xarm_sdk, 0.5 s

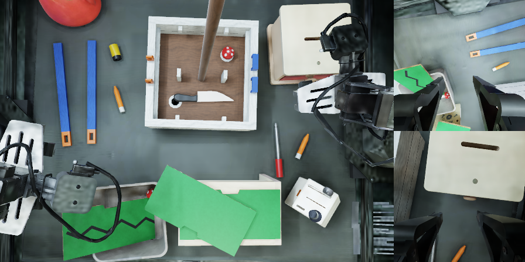R 106 -255 123, 32 3 -95, 17 -98 3, 47. L -50 243 208, 0 0 -100, 98 -17 0, 42. Camera -2 3 701, 3 -3 -100, 0 -100 3
right.set_servo_cartesian([105.7, -254.7, 122.8, 178.0, -18.8, 10.7])
right.set_gripper_position(629)
left.set_servo_cartesian([-50.2, 243.4, 207.7, -179.8, -0.2, 80.0])
left.set_gripper_position(556)

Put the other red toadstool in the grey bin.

right.set_servo_cartesian([121.5, -212.4, 182.2, 176.0, -17.5, 24.8])
right.set_gripper_position(634)
left.set_servo_cartesian([-50.3, 243.3, 207.7, -179.8, -0.2, 79.9])
left.set_gripper_position(563)
